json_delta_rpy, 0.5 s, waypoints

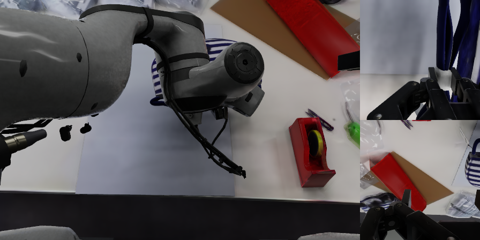R 354 -345 409, 52 1 -85, -3 100 0, 88. L 423 -68 182, 39 8 -92, 90 19 39, 25. Camera -6 -4 867, 46 2 -89, 1 -100 -2

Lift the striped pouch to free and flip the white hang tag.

{"left": {"position": {"x": 0.4, "y": -0.9, "z": 0.4}, "rotation": {"roll": 0.3, "pitch": 0.3, "yaw": 0.1}, "grip": 0.00}}
